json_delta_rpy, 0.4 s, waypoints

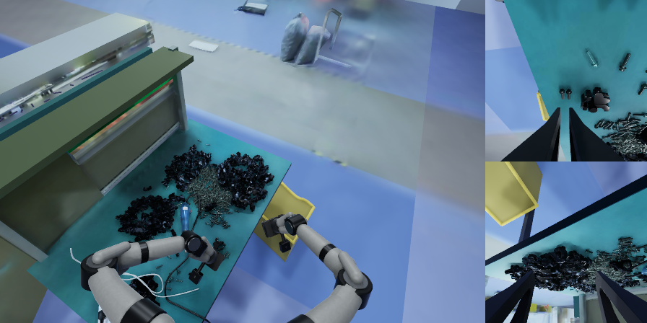R 518 -137 148, 43 26 -87, -50 87 1, 58. L 352 88 110, 22 -13 -97, 50 87 -1, 8. Camera -50 -31 1209, 66 4 -75, 9 -100 3

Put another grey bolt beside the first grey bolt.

{"right": {"position": {"x": 0.0, "y": 0.3, "z": -0.1}, "grip": 0.66}, "left": {"position": {"x": -12.2, "y": 11.7, "z": 13.2}, "rotation": {"roll": -0.3, "pitch": -0.5, "yaw": 0.6}, "grip": 0.08}}
